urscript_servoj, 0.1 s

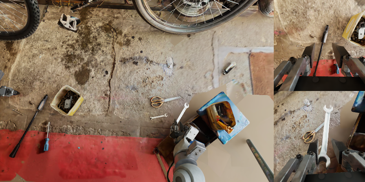R joints -89 47 23 106 73 -14 29, 405 -365 168, 68 -6 -73, -36 -90 -26, 29. L joints -30 -32 100 -83 -120 41 -16, 494 366 224, 14 -6 -99, -11 -99 5, 36. Camera 322 -163 1028, 25 -1 -97, 4 -100 2
servoj([-1.5571, 0.8271, 0.4059, 1.8568, 1.2683, -0.2508, 0.5077]) # right
rq_move(183) # right
servoj([-0.5269, -0.5578, 1.7457, -1.4570, -2.0931, 0.7099, -0.2716]) # left
rq_move(165) # left

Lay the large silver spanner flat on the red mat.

servoj([-1.6687, 0.7644, 0.4273, 1.9009, 1.2448, -0.2247, 0.3990]) # right
rq_move(255) # right
